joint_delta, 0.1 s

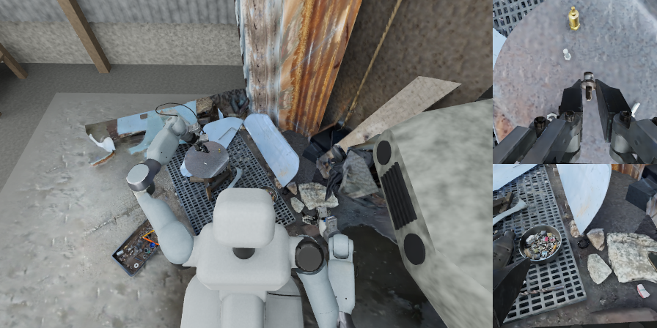R joints -121 69 71 135 27 -29 -30, 300 -338 358, 78 20 -58, 25 -97 0, 101. L joints -19 -51 58 -50 -26 18 71, 652 230 353, 11 -41 -91, -97 -23 -2, 13. Camera -199 -7 1617, 52 0 -86, 1 -100 0

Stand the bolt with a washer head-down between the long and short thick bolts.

L467439539574548444559493
